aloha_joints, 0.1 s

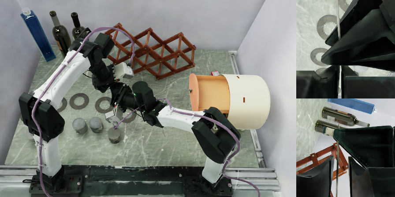R joints 47 102 59 29 -18 -105, 351 99 206, 41 88 -25, -5 29 95, 20. L joints -27 113 116 -83 12 50, 344 128 198, 6 -28 -96, -97 -23 0, 2. Camera -150 -23 944, 52 -3 -85, 0 -100 4
[-0.466, 1.973, 2.027, -1.446, 0.215, 0.870, 0.02, 0.825, 1.786, 1.025, 0.499, -0.308, -1.828, 0.23]

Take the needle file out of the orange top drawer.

[-0.472, 1.957, 2.005, -1.439, 0.208, 0.911, 0.00, 0.828, 1.787, 1.022, 0.493, -0.304, -1.828, 0.23]
